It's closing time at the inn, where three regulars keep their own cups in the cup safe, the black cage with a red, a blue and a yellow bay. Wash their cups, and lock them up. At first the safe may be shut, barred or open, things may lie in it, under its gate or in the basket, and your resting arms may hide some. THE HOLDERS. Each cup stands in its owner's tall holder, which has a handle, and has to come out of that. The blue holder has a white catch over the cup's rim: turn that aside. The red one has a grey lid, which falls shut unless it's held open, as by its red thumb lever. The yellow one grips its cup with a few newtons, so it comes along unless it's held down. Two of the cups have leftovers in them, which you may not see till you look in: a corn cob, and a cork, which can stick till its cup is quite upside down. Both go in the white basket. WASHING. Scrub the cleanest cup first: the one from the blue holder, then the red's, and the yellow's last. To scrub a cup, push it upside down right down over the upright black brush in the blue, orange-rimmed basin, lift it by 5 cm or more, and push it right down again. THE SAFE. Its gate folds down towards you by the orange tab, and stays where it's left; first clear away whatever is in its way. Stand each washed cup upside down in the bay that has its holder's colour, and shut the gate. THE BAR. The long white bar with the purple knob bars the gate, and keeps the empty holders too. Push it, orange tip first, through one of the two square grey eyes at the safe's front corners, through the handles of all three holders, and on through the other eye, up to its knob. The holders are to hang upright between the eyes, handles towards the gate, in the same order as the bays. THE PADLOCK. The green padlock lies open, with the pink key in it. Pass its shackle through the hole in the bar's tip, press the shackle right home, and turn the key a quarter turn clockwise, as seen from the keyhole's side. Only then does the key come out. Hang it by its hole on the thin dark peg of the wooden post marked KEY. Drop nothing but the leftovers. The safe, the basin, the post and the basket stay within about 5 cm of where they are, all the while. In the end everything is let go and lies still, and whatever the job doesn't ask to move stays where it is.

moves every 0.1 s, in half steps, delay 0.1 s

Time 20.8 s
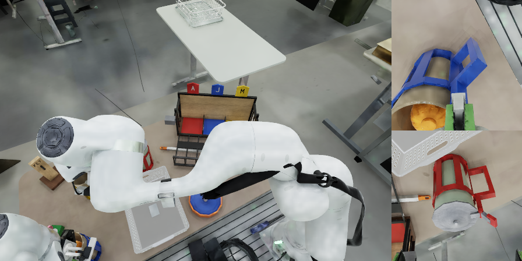C553 R437652341496592539401492507083e556618309 L408690272500600500502500400008e420619152

R523476509473526498500 L502500504500454500492
R523486509469524501500 L501500503500452500492
R521494508467522504500 L503500502500452500492
R524492510467520504500 L502500501500454500492
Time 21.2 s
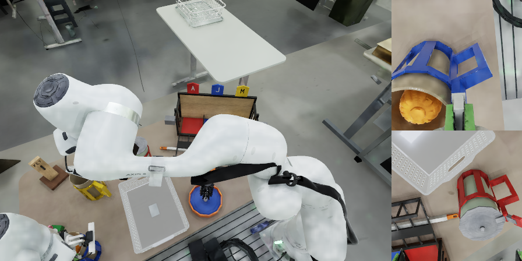C553 R442648343502598520404496528083e548626312 L409690272500600500538500408008e427619153

R526492506467522504500 L503500502500454500492
R525494505466522503500 L502500504500454500492
R522494506466520503500e513500538 L502500504500454500492
R523492509467520504500 L502500504498454499492
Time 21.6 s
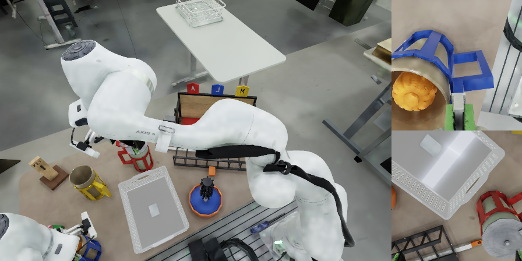C553 R447646345500600496410502543083e549627319 L409690272500600500568501427008e433619154

R524492507467522504500 L502500504500464500492
R526492506468522502500 L502500504500474500492
R526494506467520504500 L502500501500486500492
R521496503467520504500
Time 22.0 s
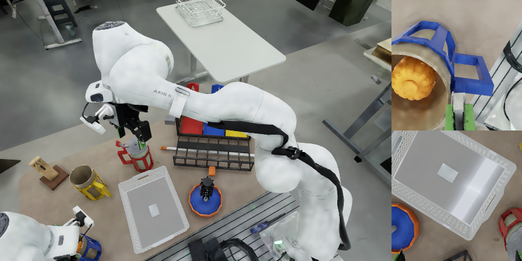C553 R452644347493595470418512556083e558623327 L409690272499600500584500446009e438618156

R525494505467522504500
R525492508468522502500
R525494505468522502500
R523494504467520504500
